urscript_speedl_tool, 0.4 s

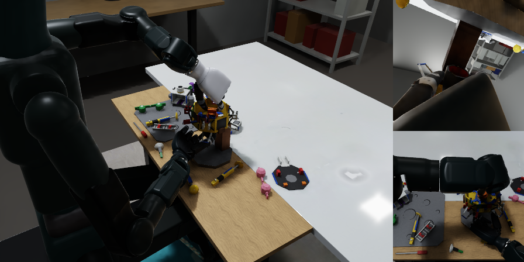R 39 651 891, 76 -2 65, -61 36 71, 42, tips -28 49 215, -21 106 209, -28 67 143, -46 80 131, -69 90 130. L 48 556 891, 7 96 27, 97 -1 -22, 27, tips 7 70 218, 1 117 214, 16 74 153, 34 84 140, 58 94 142. Camera 747, 0 58 81, 100 1 0

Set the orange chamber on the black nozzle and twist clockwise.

speedl(in_tool([0.000, 0.000, 0.000, 0.00, 0.00, 0.00]), a=5) # right
rq_move(255) # right
set_thumb([0.000, 0.000, 0.000]) # right
set_index([0.000, 0.000, 0.000]) # right
set_middle([0.000, 0.000, 0.000]) # right
set_ring([0.000, 0.000, 0.000]) # right
set_little([0.000, 0.000, 0.000]) # right
speedl(in_tool([-0.003, -0.009, 0.004, 0.01, -0.01, 0.00]), a=5) # left
rq_move(255) # left
set_thumb([0.000, 0.000, 0.000]) # left
set_index([0.000, 0.000, 0.000]) # left
set_middle([0.000, 0.000, 0.000]) # left
set_ring([0.000, 0.000, 0.000]) # left
set_little([0.000, 0.000, 0.000]) # left
